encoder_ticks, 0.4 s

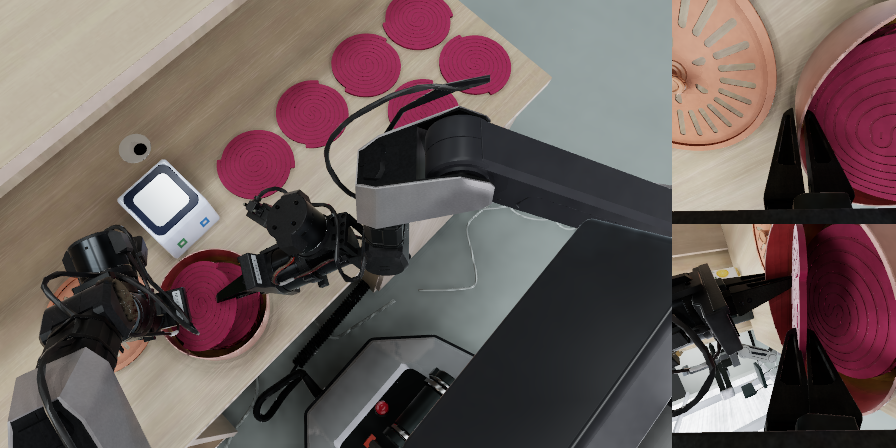R joints 39 145 -60 -66 14 71, 388 44 71, 48 75 -46, -26 -38 -89, 4. L joints -23 145 -111 34 3 12, 445 128 38, 11 -9 -99, -56 -83 1, 4. Camera 171 62 856, 21 -24 -95, -75 -66 0
2492,3700,1370,1297,2208,2851,4,1792,3698,784,2439,2085,2190,4

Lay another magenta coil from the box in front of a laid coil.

2485,3603,1494,1257,2217,2849,0,1790,3700,787,2437,2093,2186,0
